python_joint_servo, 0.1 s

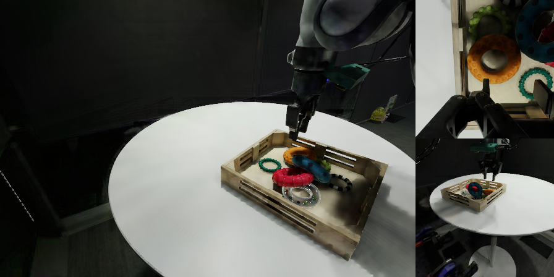R joints 24 17 -15 -114 6 130 -8, 591 107 102, -1 2 -100, -26 97 2, 56. Camera 287 553 369, 77 -41 -49, -49 -87 -4
arm.servo_j([0.422, 0.291, -0.263, -1.995, 0.097, 2.264, -0.141])
arm.gripper.move(0.056)

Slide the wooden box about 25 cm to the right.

arm.servo_j([0.404, 0.222, -0.294, -2.091, 0.054, 2.297, -0.175])
arm.gripper.move(0.045)
